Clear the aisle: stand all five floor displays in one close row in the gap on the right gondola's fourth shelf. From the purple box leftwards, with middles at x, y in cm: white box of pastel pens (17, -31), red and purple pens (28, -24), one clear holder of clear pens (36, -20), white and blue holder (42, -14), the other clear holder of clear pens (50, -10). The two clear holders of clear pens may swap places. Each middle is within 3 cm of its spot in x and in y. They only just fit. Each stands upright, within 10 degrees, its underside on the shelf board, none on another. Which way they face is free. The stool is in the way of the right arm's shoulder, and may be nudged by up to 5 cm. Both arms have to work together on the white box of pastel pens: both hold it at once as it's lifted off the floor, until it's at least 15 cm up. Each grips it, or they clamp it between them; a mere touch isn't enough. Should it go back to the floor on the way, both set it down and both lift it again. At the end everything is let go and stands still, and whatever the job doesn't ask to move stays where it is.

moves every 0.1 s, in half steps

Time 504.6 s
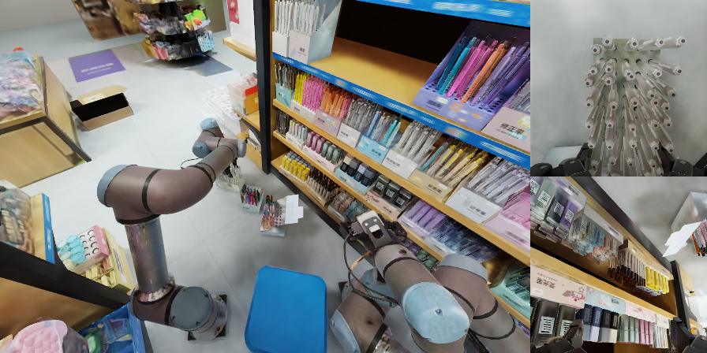C550 R566637329505549587400505503088 L450710439524597491536500593067

L476500500500568500490
L476500500500568500490
L476500500500568500490
L476500500500568500490
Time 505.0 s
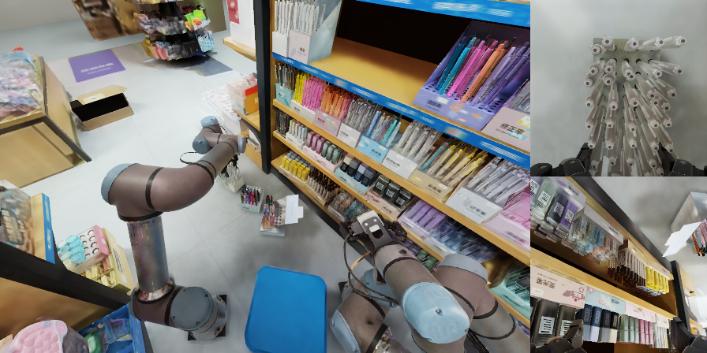C550 R566637329505549587400505503088 L447710439520597484560500580067

L474500500500568500490
L474500500500568500490
L474500500500568500490
L476500500500568500490
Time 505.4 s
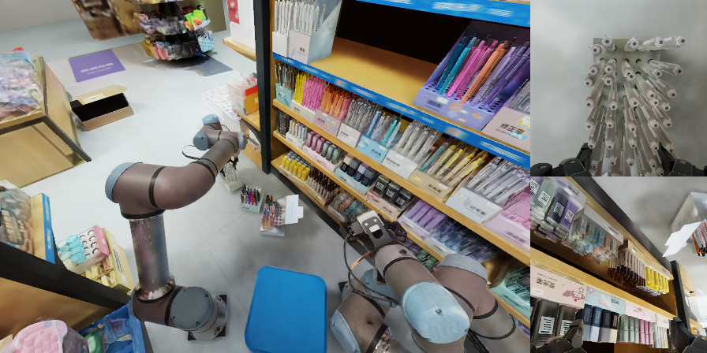C550 R566637329505549587400505503088 L444710439515597479580500559067

L476502498500564500490
L482502499498552500490
L484502500498548500490
L486500500498544500490
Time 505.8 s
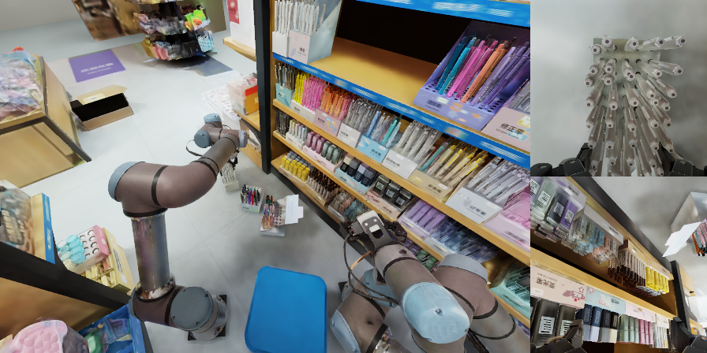C550 R566637329505549587400505503088 L442710438510597476592500539067

L486500500500544500490
L490500501500534500490
L490500501500532500490
L491500503500530500490
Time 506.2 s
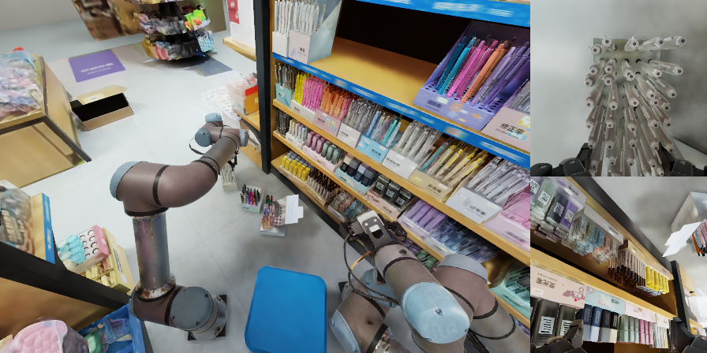C550 R566637329505549587400505503088 L440710438506597475597500524067

L490500502500530500490
L491500503500530500490
L492500501500524500490
L496504501500518500490
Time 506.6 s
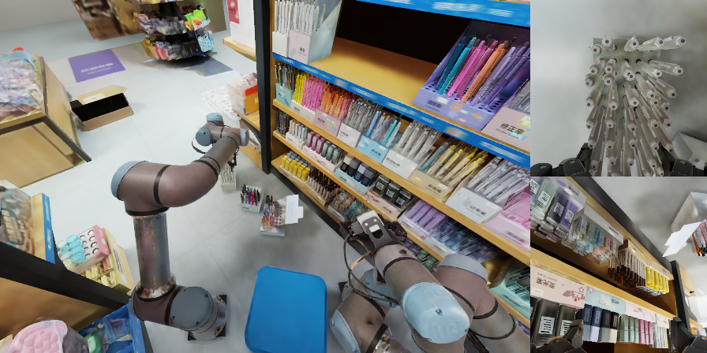C550 R566637329505549587400505503088 L439710438503597474599500513067

L498506502500510500490
L500508502500506500490
L500508502
L502510502
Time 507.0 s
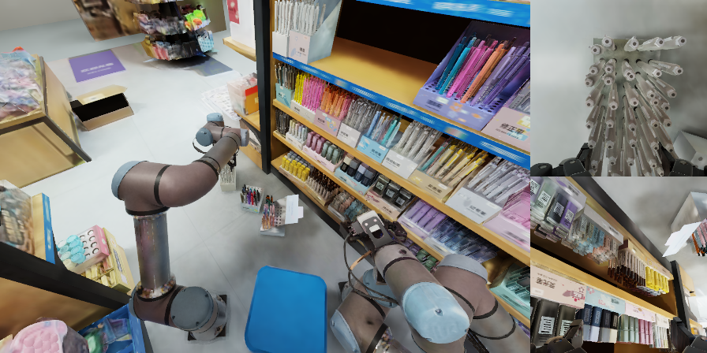C550 R566637329505549587400505503088 L438710438502597474600500509067

L502510500
L502510500
L502510500
L502510500
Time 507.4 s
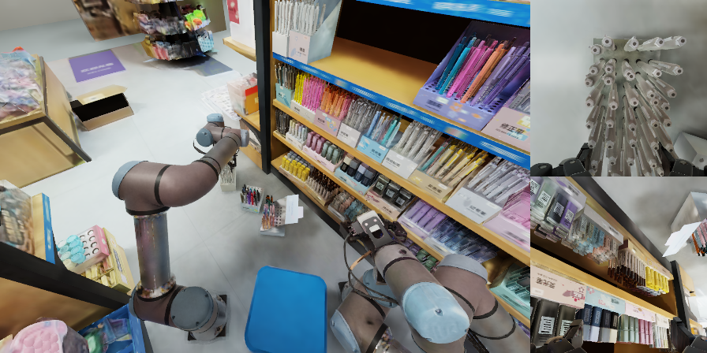C550 R566637329505549587400505503088 L438711438502597474600500509067

L500510500
L500510500
L500508500500500500514
L500506500500500500510
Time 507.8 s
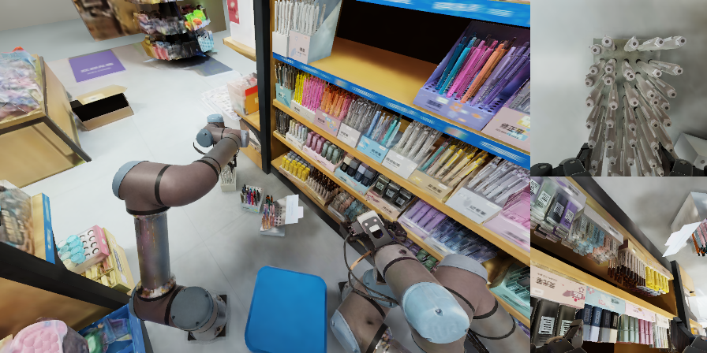C550 R566637329505549587400505503088 L438712438502597474600500509067

L500504500500500500510
L500504500500500500510
L500504500500500500509
hold
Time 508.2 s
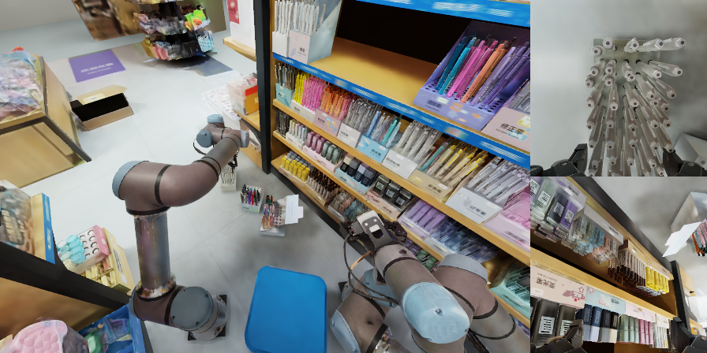C550 R566637329505549587400505503088 L438712438502597474600500509077

hold
hold
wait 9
L502500502514500500500
L501502504530500502500
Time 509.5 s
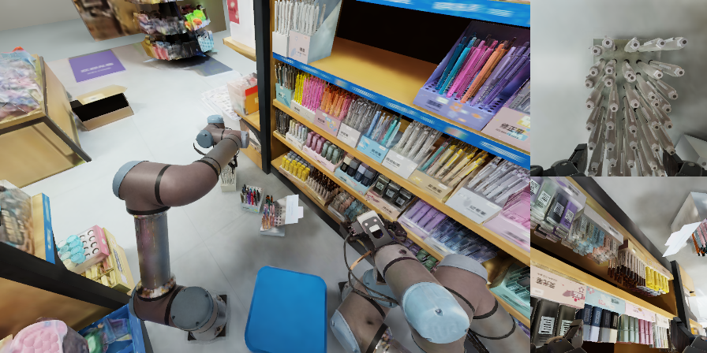C550 R566637329505549587400505503088 L438713438502597475600500509077

L501500506546500505500
L501500506556500504500
L499500506560500505500
L499500506562500505500
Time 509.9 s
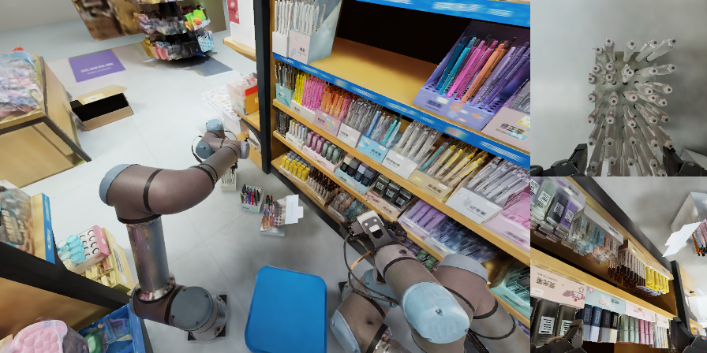C550 R566637329505549587400505503088 L438713439500600496600500509077

L499498506564500505500
L499498506564500505500
L501498506564500505500
L501498506564500505500
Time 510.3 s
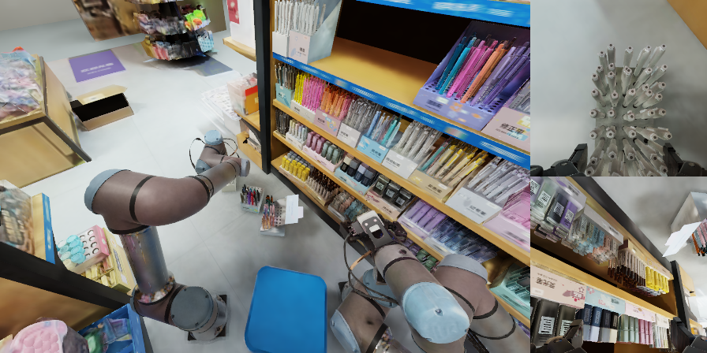C550 R566637329505549587400505503088 L438714440498597522600500509077

L501496506564500505500
L499496506564500505500
L499494504564500505500
L499494504564500505500
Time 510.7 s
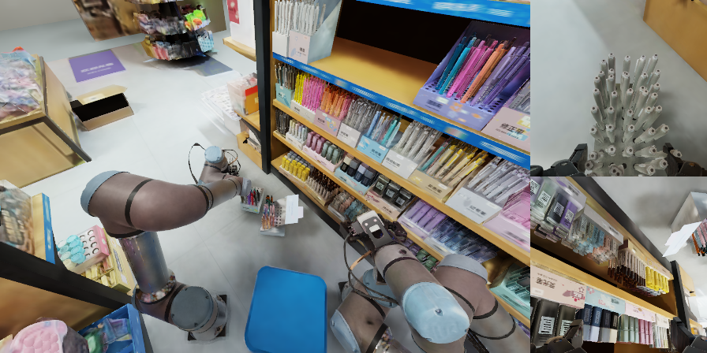C550 R566637329505549587400505503088 L438714441496590544600500509077

L499494504564500505500
L499496504564500505500
L500498502564500505500
L500498500564500505500
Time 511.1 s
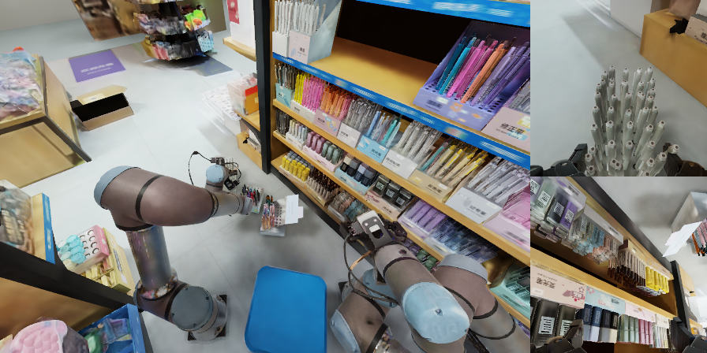C550 R566637329505549587400505503088 L438714442494575566600500509077

L498496500564500505500
L498496498564500505500
L498496498564500505500
L498496498564500505500
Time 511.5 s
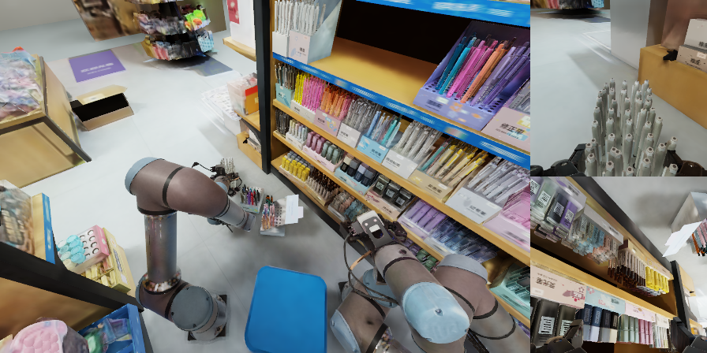C550 R566637329505549587400505503088 L438713443492551585600500509077

L498496498564500505500
L498498498564500505500
L499498496548500503460
L498498498534500501460
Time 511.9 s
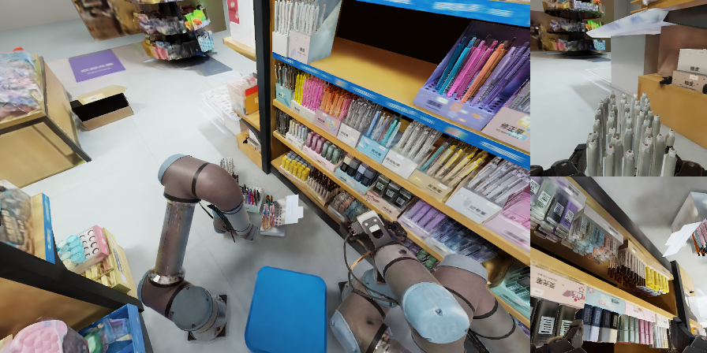C550 R566637329505549587400505503088 L438713443492529595600500509077

L499498496518500501460
L500498498510500499490
L502500500504500501460
L502500500502500500460
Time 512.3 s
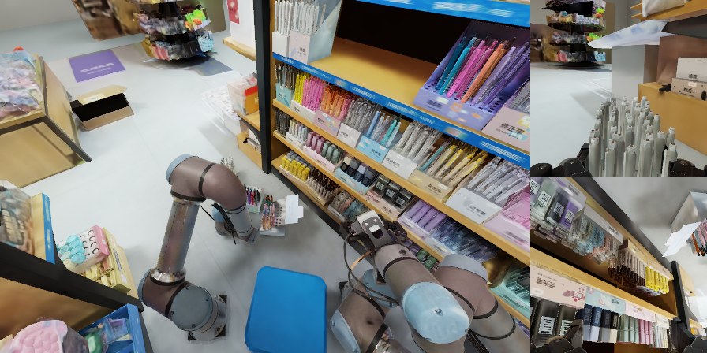C550 R566637329505549587400505503088 L438713442491523597600500509067

L502500500500500500460
hold
hold
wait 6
L506454499500506500490
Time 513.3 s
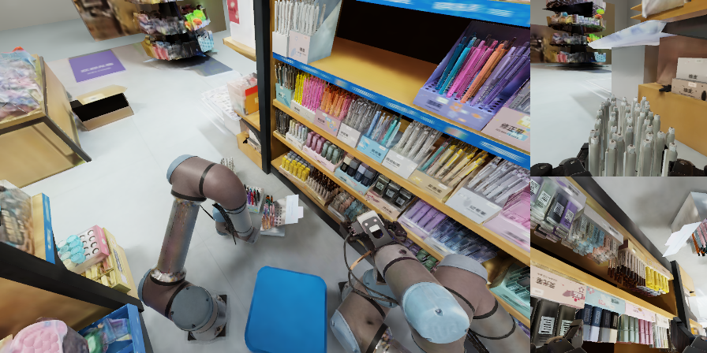C550 R566637329505549587400505503088 L438713442491523597600500509067

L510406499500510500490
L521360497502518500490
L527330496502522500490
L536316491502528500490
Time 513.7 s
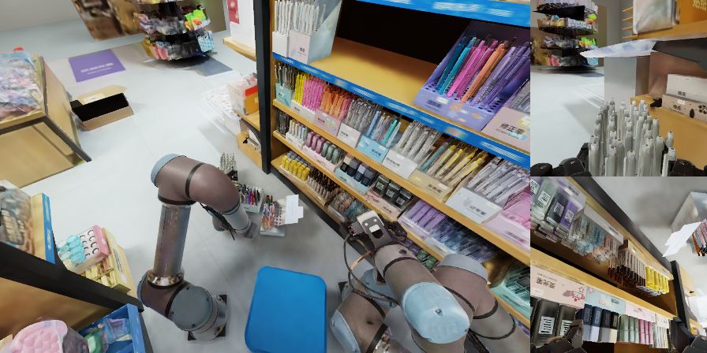C550 R566637329505549587400505503088 L440702443496522597600500504067

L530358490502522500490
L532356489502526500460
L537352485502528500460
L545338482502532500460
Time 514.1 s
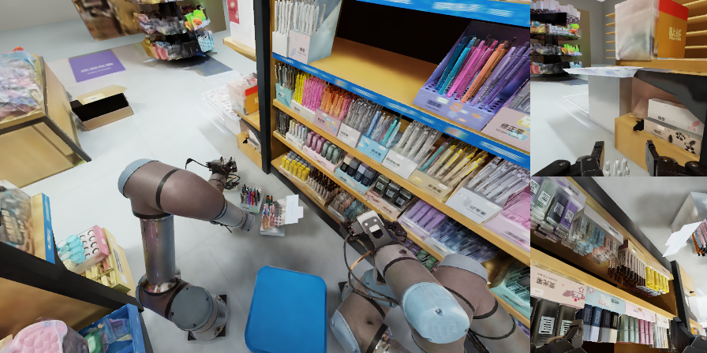C550 R566637329505549587400505503088 L445681442508521597600500492041

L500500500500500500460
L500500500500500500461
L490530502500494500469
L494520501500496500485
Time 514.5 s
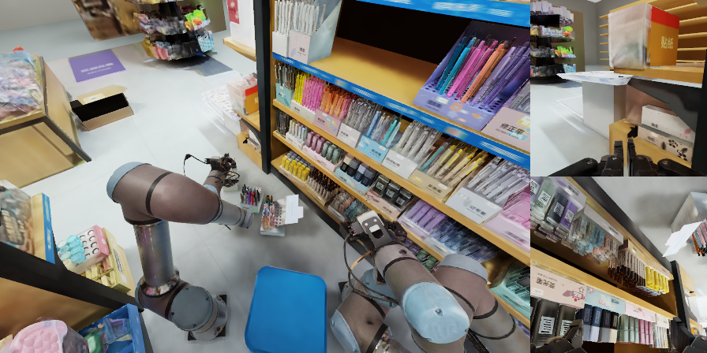C550 R566637329505549587400505503088 L446678442510521597599500490003

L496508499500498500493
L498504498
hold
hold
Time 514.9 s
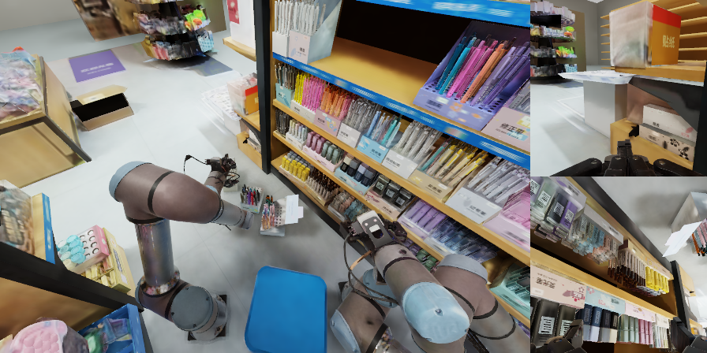C550 R566637329505549587400505503088 L446679441509521597600500490000

hold
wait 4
L499504490500498500540
L497512481498496500540
L494518471498492500540
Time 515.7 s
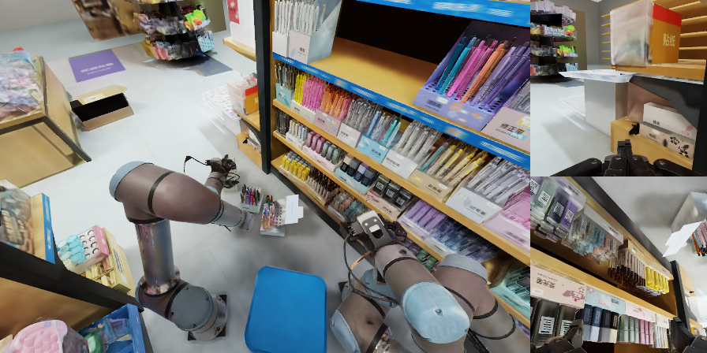C550 R566637329505549587400505503088 L445679441509521597600500491000

L493522465500490500540
L492524460500490500540
L492524458500490500540
L493524465500490500540
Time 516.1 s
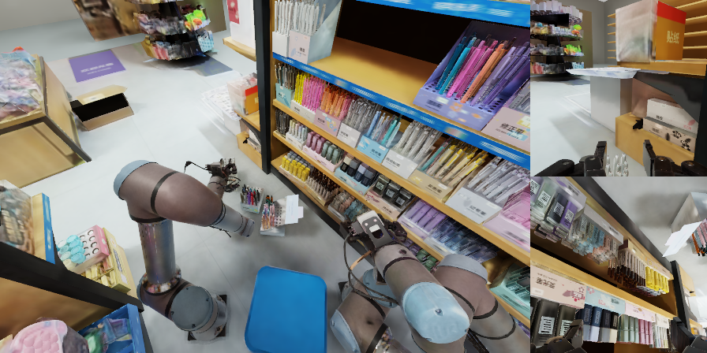C550 R566637329505549587400505503088 L445682436505522598600500495045

L493526465498492500540
L495530467498492500537
L495532467498492500522
L495536467500492500510
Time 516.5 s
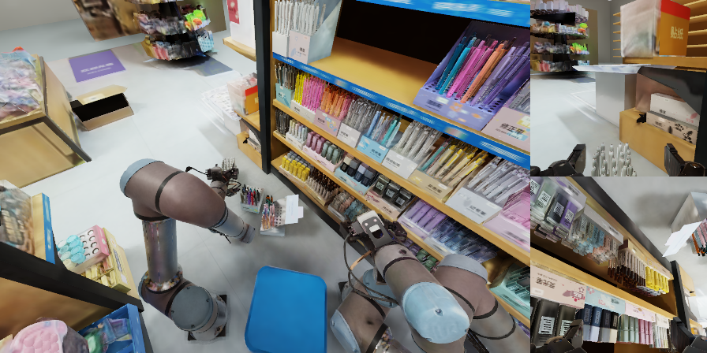C550 R566637329505549587400505503088 L444685432501522598600500499083

L495536469500490500507
L495534469500492500500
L494532471500492500500
L495524479
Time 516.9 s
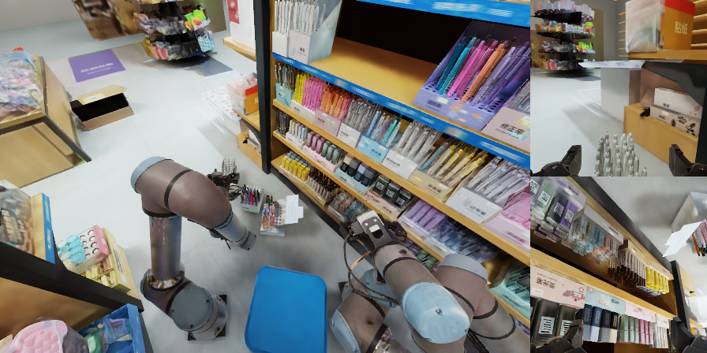C550 R566637329505549587400505503088 L443689428498522598600500502087

L497522481
L496522483500496500500
L496522483
L496522483500496500500
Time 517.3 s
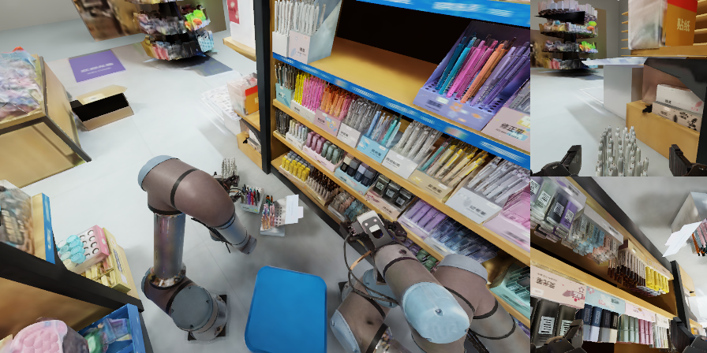C550 R566637329505549587400505503088 L443692426496522597600500504087

L496522485
L498520486498496500500
L498518488
L498516490498496500500
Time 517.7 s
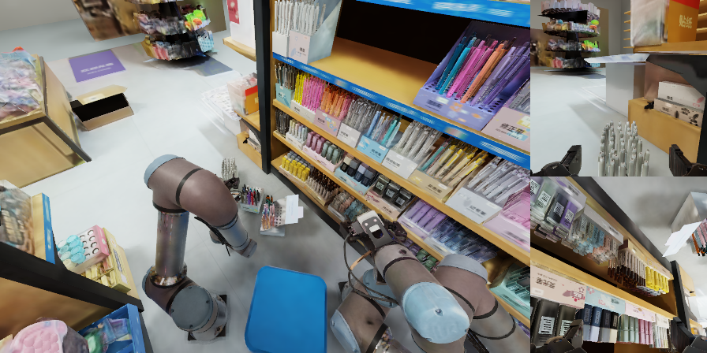C550 R566637329505549587400505503088 L442694424495522597600500505087

L498516490
L499514492
L499514492
L499512492500498500500
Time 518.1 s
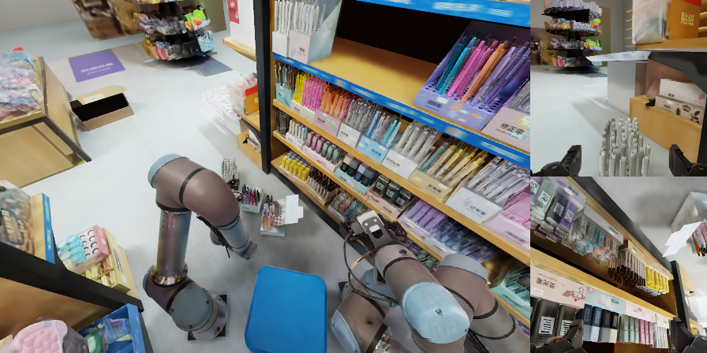C550 R566637329505549587400505503088 L442695423494523597600500506087

L499510494
L499510494
L499508494
L499508494500498500500
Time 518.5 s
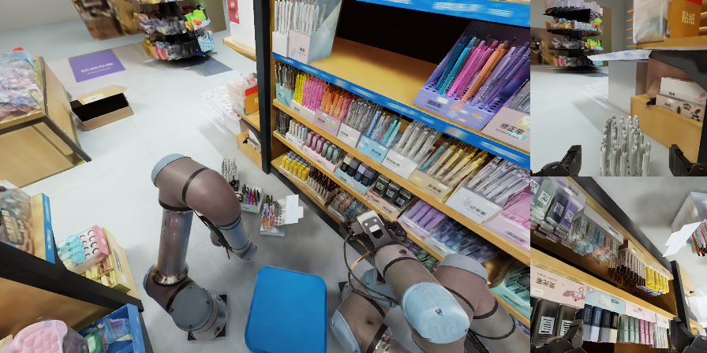C550 R566637329505549587400505503088 L442696422493523597600500507087

L499508494
L499508496
L499508496
L499508496
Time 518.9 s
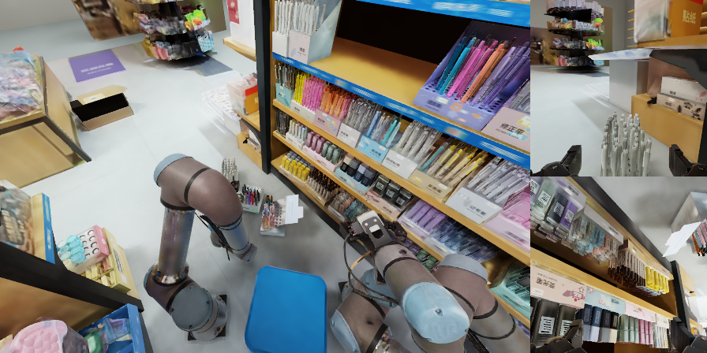C550 R566637329505549587400505503088 L442697421493523597600500508087

L499508496500498500500
L499508496
L499508496
L501508496
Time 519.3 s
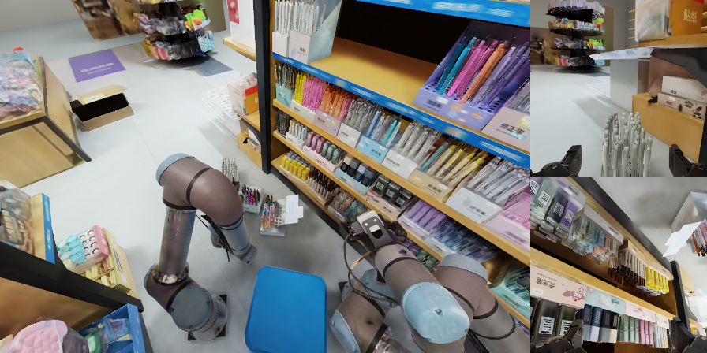C550 R566637329505549587400505503088 L442698421492523597600500508087

L500506498
L500504498
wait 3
L499506510
L499512522
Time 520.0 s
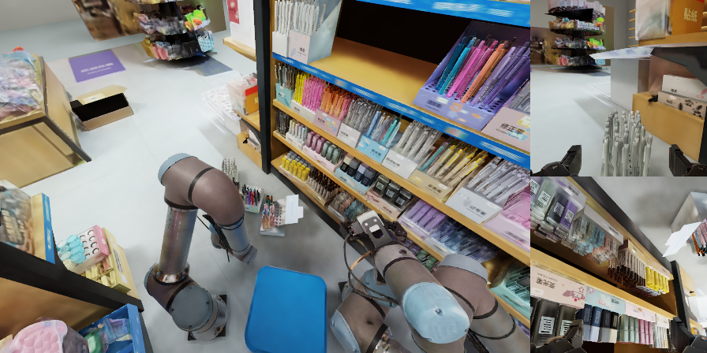C550 R566637329505549587400505503088 L442698421492523597600500509087

L497516532
L498518540
L497520544
L497520546
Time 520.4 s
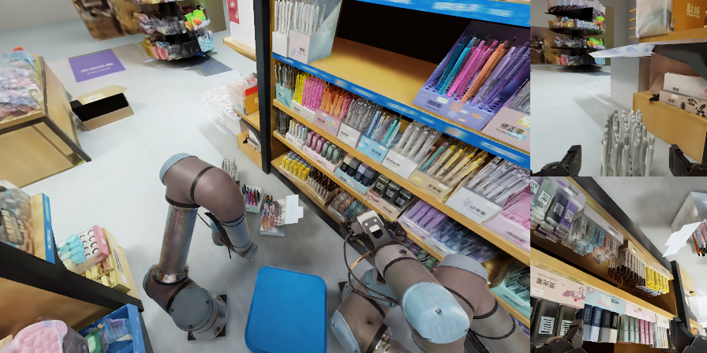C550 R566637329505549587400505503088 L441701425492523597600500509087

L495520544
L495520544500502502500
L495520544
L495520544
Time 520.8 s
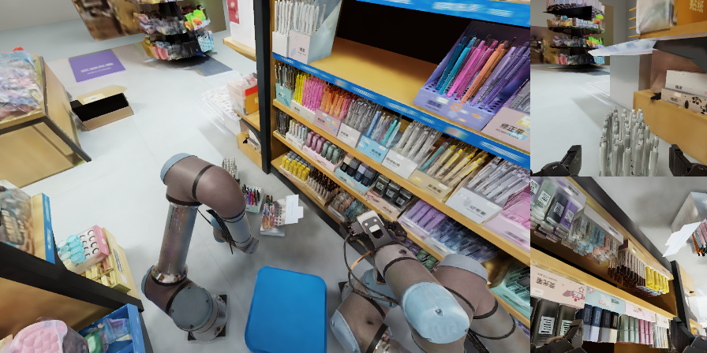C550 R566637329505549587400505503088 L441703430492523597600500508087

L496518542
L496518542
L496516538
L497516536502502500500
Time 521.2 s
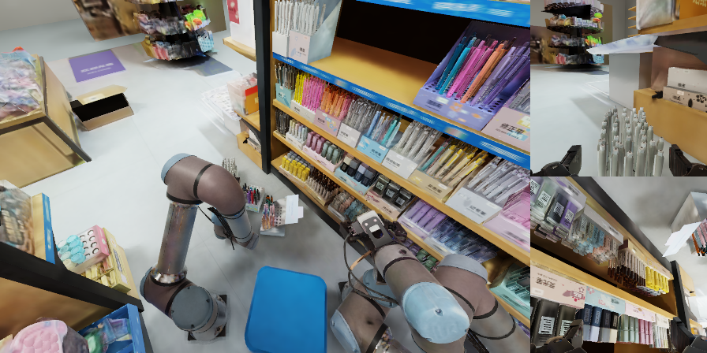C550 R566637329505549587400505503088 L441706435492523597600500508087

L497514532
L498512526
L499512522
L499512518
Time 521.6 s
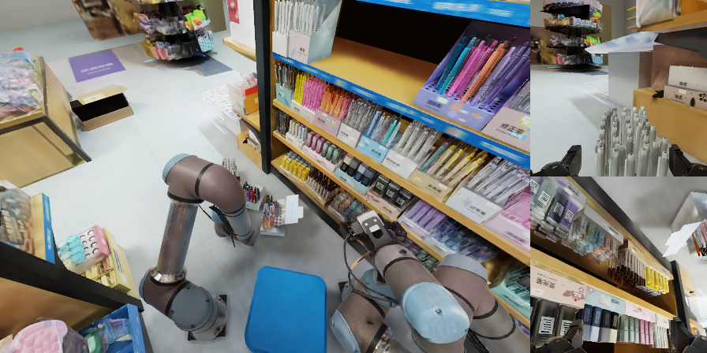C550 R566637329505549587400505503088 L440707438493522597600500507087

L500514516
L500514514
L500514514
L498512512
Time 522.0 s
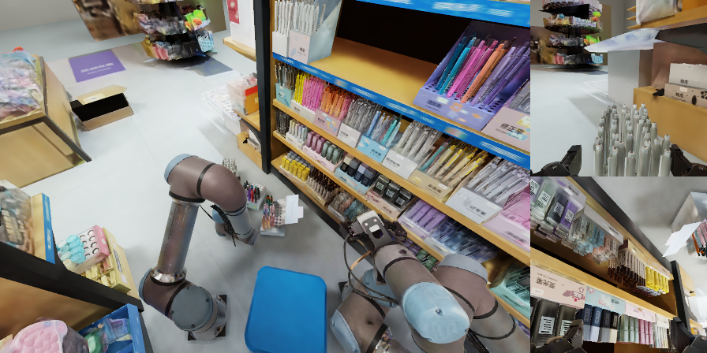C550 R566637329505549587400505503088 L440709439493522597600500507087

L498510512
L499510510
L499508508
L499508508
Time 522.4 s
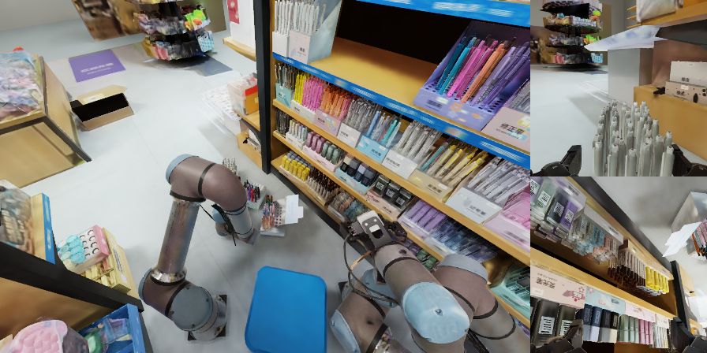C550 R566637329505549587400505503088 L440711440493522597600500507087

L499506508
L499506508
L501506508
L501506506
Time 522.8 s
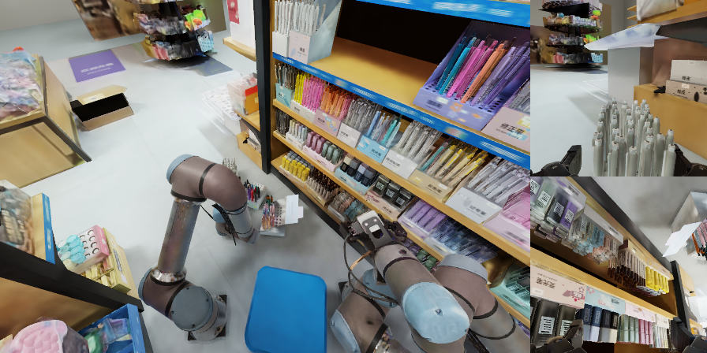C550 R566637329505549587400505503088 L440712441493522597600500507087

L501506506
L499506506
L499504506
L499504506
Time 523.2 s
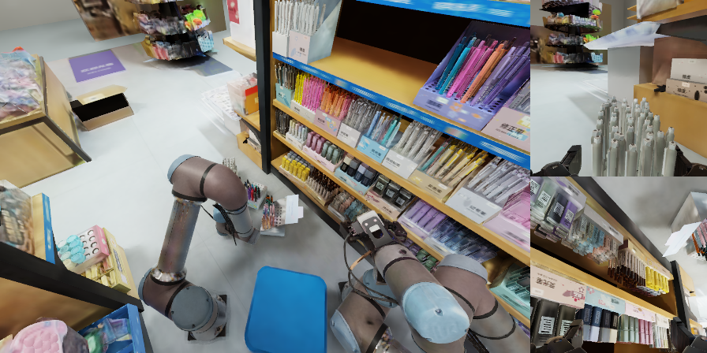C550 R566637329505549587400505503088 L440712442493522597600500507087

L499504506
L499506506
L499504506
L499502504500500500460
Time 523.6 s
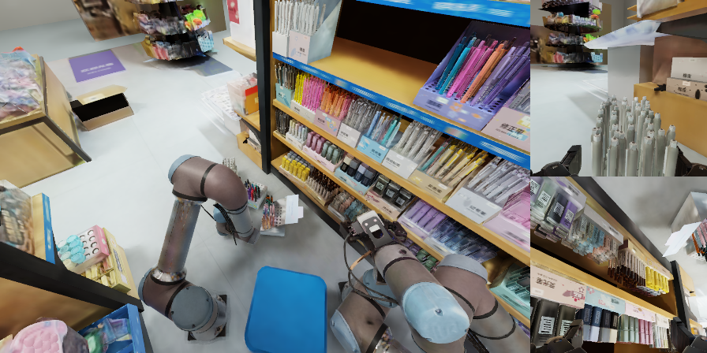C550 R566637329505549587400505503088 L440713442493522597600500507087

L499500504500500500460
L499500504500500500460
hold
L500500502500500500460
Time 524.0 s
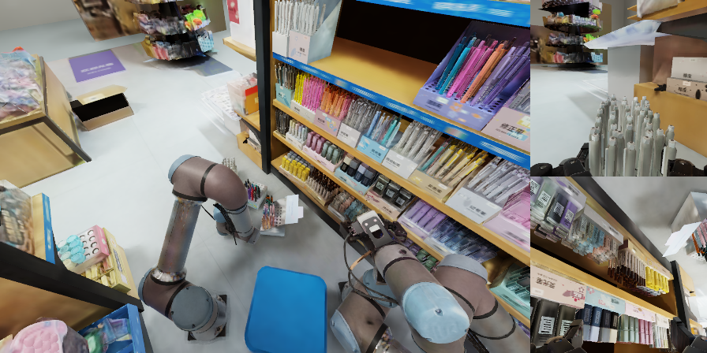C550 R566637329505549587400505503088 L440713442493522597600500507067

L500500502500500500460
L500500500500500500460
L500500500500500500460
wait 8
L507452497500504500490
L513406496500508500490
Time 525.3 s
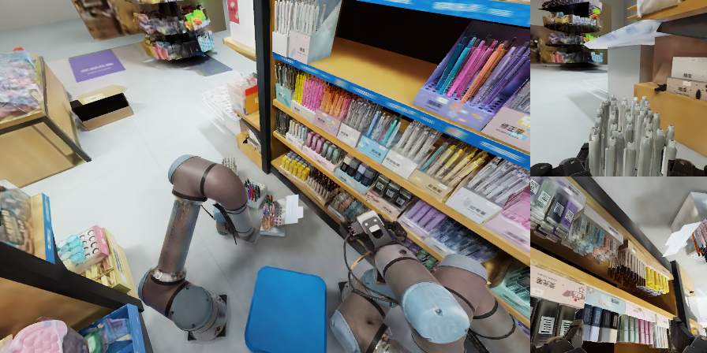C550 R566637329505549587400505503088 L440712443493522597600501507067

L525362494500516500490
L532332491502522500490
L538318488502526500490
L532356489502522500490
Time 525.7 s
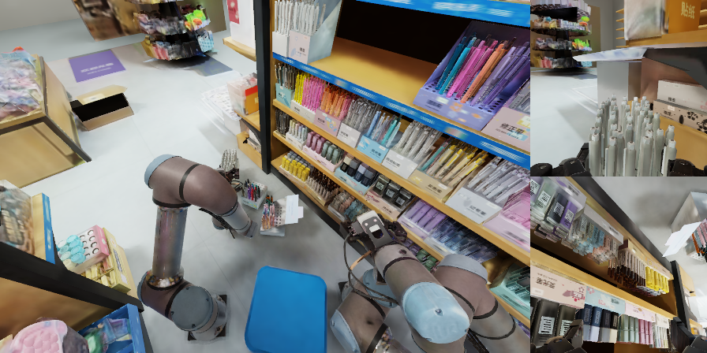C550 R566637329505549587400505503088 L444694442501522597600501499067

L534354487502522498490
L537350483502526498490
L543336480504528499490
L550324477504532499490
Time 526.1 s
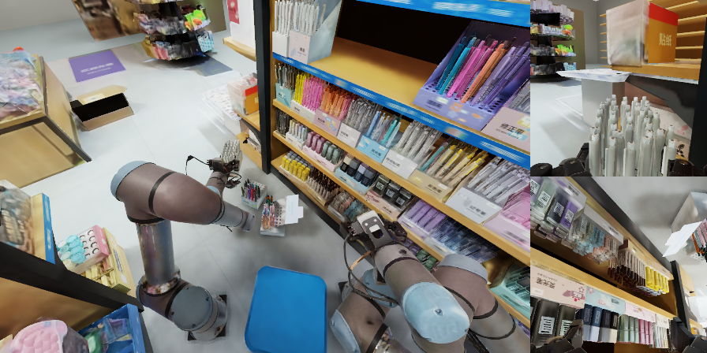C550 R566637329505549587400505503088 L448677440511522597599500488067

L539360482504526499490
L543356480504528499490
L546352477504530499490
L552336473504532499490
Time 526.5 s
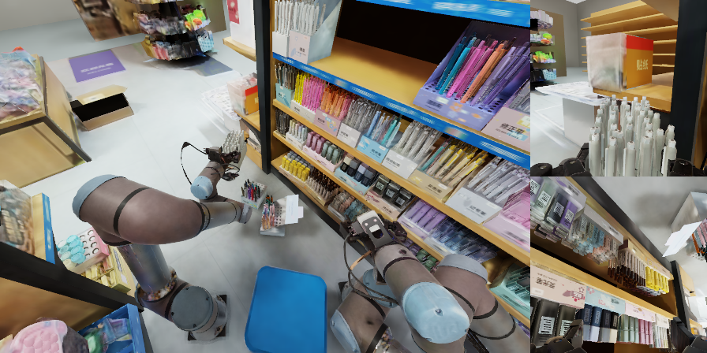C550 R566637329505549587400505503088 L454660438523520595597500477067

L557324468506536499490
L544360474504528499490
L547356471504530499490
L549354469504530499490
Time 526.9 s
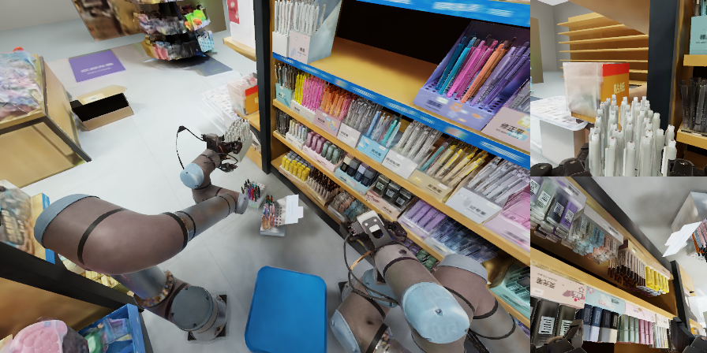C550 R566637329505549587400505503088 L460644435534519592594500465067

L556340464504532499490
L563328459504534499490
L550362465504528499490
L550360463504528499490
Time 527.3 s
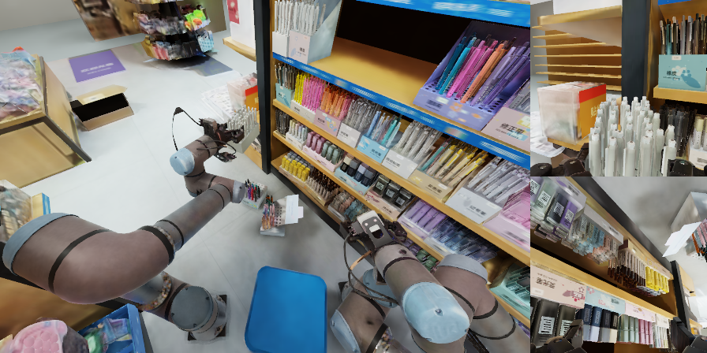C550 R566637329505549587400505503088 L467624431547518586588500452067

L553356459504528499490
L561342455504530499490
L548372463502524498490
L555366458502524498490
